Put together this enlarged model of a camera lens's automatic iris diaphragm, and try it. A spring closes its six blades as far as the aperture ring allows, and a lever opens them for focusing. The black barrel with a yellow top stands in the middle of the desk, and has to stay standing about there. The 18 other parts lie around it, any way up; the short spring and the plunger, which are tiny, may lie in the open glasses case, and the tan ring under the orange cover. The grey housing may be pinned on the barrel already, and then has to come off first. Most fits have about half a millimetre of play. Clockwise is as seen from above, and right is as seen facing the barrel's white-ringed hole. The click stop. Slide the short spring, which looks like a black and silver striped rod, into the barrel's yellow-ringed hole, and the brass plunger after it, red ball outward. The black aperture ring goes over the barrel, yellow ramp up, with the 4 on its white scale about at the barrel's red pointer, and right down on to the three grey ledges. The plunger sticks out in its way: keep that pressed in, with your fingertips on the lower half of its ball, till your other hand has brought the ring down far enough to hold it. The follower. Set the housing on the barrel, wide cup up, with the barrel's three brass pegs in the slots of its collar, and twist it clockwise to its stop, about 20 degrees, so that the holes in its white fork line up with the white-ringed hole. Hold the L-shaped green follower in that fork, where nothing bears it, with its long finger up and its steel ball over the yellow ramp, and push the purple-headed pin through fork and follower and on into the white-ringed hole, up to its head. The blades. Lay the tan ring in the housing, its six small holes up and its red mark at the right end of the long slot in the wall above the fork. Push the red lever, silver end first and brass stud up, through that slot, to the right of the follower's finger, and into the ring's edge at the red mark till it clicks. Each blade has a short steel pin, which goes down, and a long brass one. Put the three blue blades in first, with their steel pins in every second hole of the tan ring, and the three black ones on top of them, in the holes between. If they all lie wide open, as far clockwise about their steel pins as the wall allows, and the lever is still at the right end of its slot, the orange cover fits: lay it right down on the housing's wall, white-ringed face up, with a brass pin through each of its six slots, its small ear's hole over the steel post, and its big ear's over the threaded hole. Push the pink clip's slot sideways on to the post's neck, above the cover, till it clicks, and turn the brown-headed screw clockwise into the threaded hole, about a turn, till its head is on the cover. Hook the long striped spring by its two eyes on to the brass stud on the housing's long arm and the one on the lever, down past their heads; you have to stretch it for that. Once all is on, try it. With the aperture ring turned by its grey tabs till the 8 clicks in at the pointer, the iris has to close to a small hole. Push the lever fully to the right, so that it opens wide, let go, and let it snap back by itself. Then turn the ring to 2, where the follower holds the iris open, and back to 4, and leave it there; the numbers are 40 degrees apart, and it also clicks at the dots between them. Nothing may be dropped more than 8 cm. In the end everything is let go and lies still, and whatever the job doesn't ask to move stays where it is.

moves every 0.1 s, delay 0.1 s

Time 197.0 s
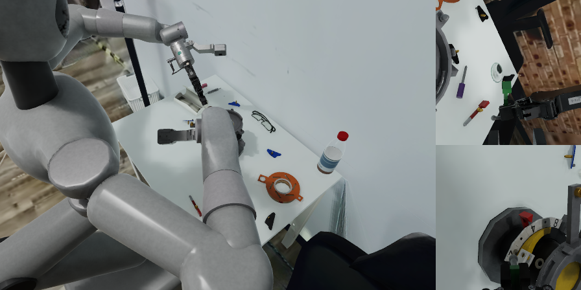C551 R486674393486584553492446584007e503603279 L488653420540548422498415447028e384611472

R497493509500494496494 L499502501e501486501
R498494508500495497494
R497494508500495497494
R497493508500495497494
R498494506499495497494
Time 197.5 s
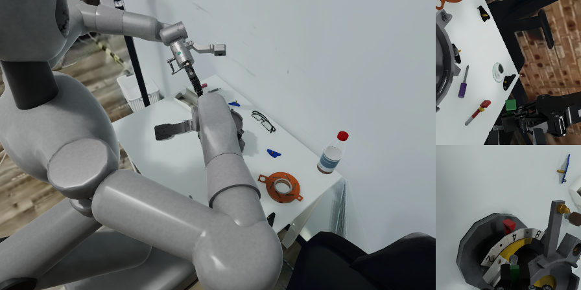C551 R484671397485585551479447582007e506601286 L487654420540548422499415447028e384608472

R499495506500496497494 Le502490500
R499495506500496498494 Le502488500
R498495506500496498494
R499495506500497498494
R500497503
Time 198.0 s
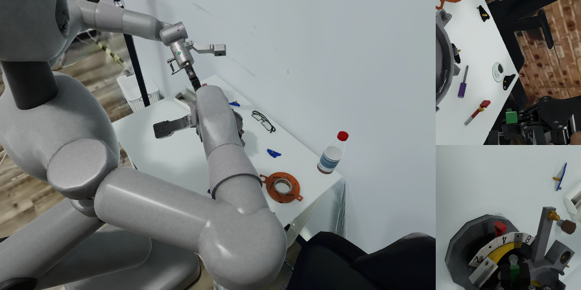C551 R482669400484586549471449581007e507600289 L487654420540548422499415447028e384605472

R501498501
hold
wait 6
L503504494500500501494
L505507489500500501494
L505508489
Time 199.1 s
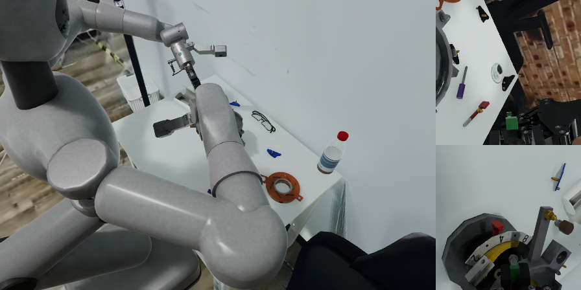C551 R482669401484586549470449581007e508600290 L488654419540548422499415447025e385605472

L503508491
L502506495501500501500
L501505496e505494499
L502504496e505494499
L502503496
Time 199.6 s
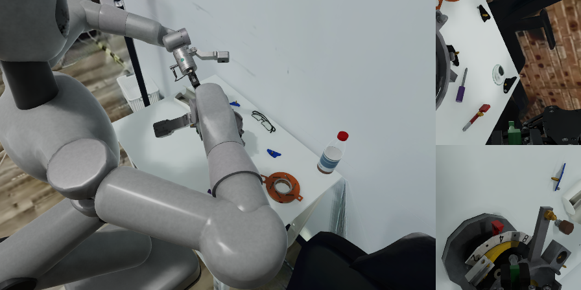C551 R483668401484586549470449581007e508600290 L490657415540549422500415447023e388605472

L502503495
L502504496
L501504497500500501494
L501504498500500501494
L501503500
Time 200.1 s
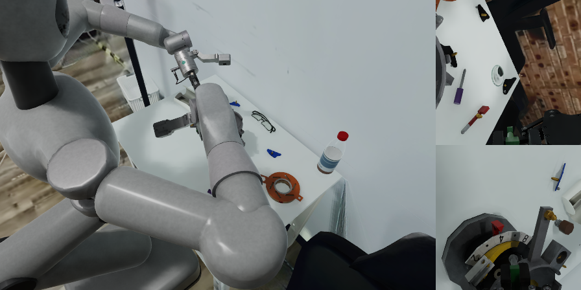C551 R483668401484586549470449581007e508600290 L491658412539549422500415447020e390604471

L500502501
L500502501
L500502501
L500502501
L500502501
L500501501
L500501501
hold
L499501502
L499501502
hold
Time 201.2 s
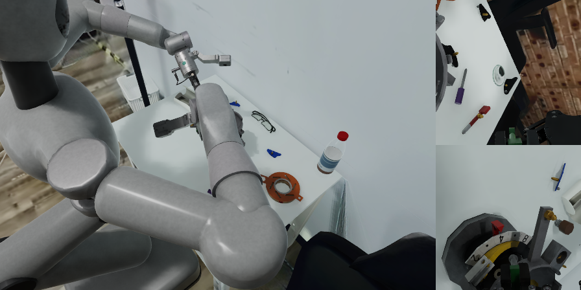C551 R483668401484586549470449581007e508600290 L491659412539549422500415447018e390605471

hold
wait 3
L500500500500500500483
L500500500500500500483
L500500500500500500491
L500500500500500500491
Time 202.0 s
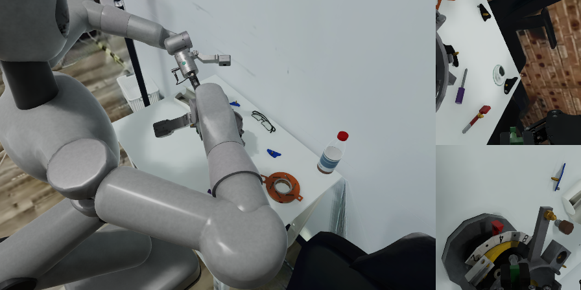C551 R482668401484586549470449581007e508600290 L491659413539549422500415447010e390605471

L500500500500500500491
hold
hold
hold
hold
R500500500500500500514
R500500500500500500507
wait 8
R501495497
R502489494
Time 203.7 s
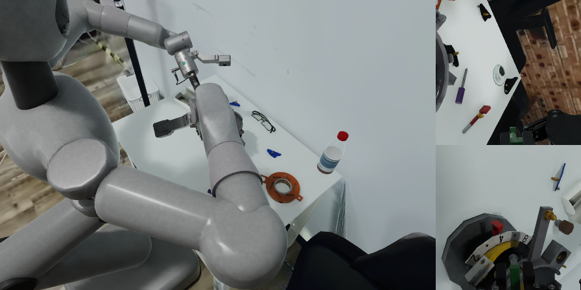C551 R482668400484586548470449581014e507600290 L491659413539549422500415447010e390605471

R504482491
R505477489
R504485493
R502494499
hold
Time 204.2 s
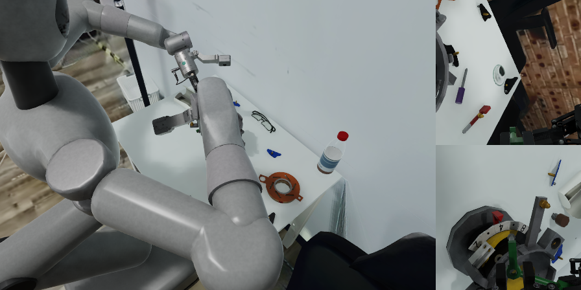C551 R484661396484586549470449581014e506598285 L491659413539549422500415447010e389604471

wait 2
L485500496506503498491
L471499492512506496491
L479497494508505496491
L482498497508505496491
L477499497512507495491
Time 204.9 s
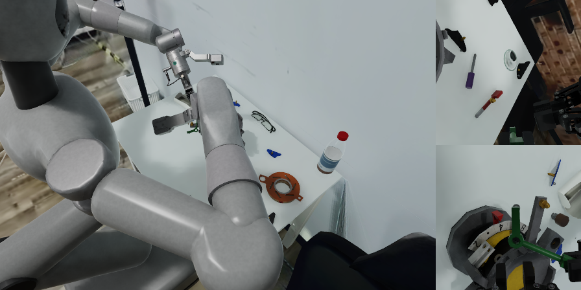C551 R484661396484586549470449581014e505598285 L482659411537557426493423437010e383602472

L476497499514508494491
L478496501514508494491
L482496503514508495491
L485495505514508494491
R502506492497505499516 L489494508514509493491
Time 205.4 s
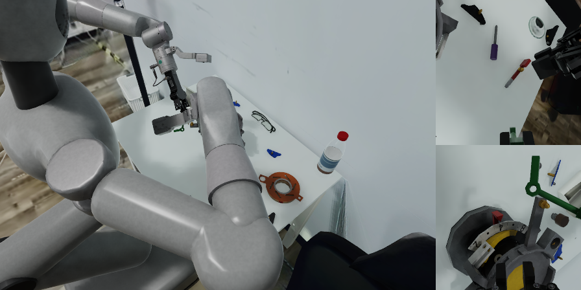C551 R484661396484586549470449581014e506598285 L471660412533571438476442422010e375597473

R505511485494510499516 L492494509514509494491e493483498
R505520483491512500511 L496494512514508494491e496481497
R504527484490514500500 L496497515515508494491
R501532484490514500500 L500497517514508495491
R501533483490513500500 L502497519514508495491
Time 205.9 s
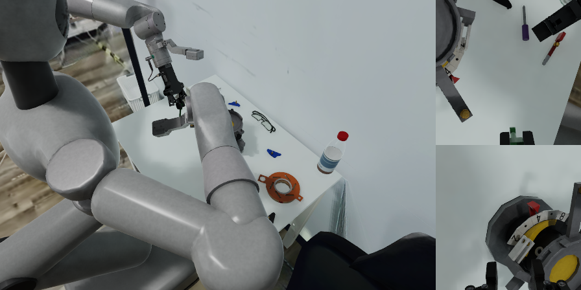C551 R487669390495592539488460591029e506599286 L468658419533582453459468415010e372591472

R501533483490514500500 L506498522514508494491
R501532483490514500500 L508498523514508495491
R500532484490513501500 L513498527514508495491e508483495
R501531484490513500500 L517497529513508495491e510482495
R501521489493508500500 L511498520509504497491
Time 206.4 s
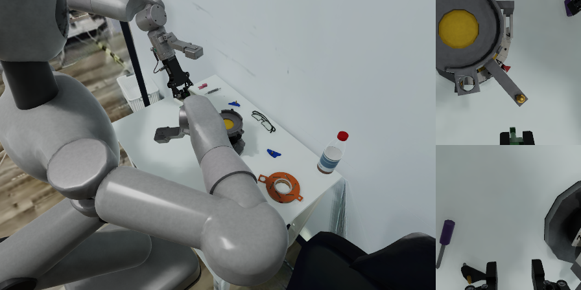C551 R488685382504597523513476596029e508601292 L472657432536588470444495417010e373586471

R500521490494508500500e504499514 L504499506503501499491
R503528486492513500500e504500518
R504528486491513500500
R503524488492511500500
R502521490494508500500
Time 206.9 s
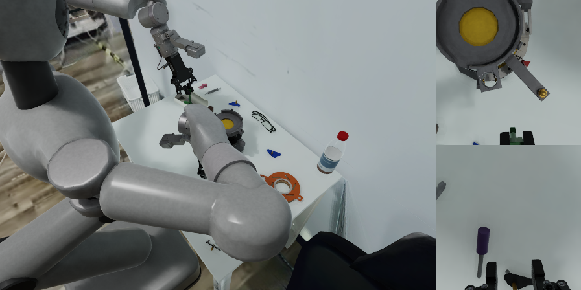C551 R489696376507599509532489594029e510602299 L474657435537589474442500418010e375584470

R500513494496504500500
R500511495497504500500
R501511494497505500500
R501512494497505500500 Le501494498
R501510495497504500500 Le501493498
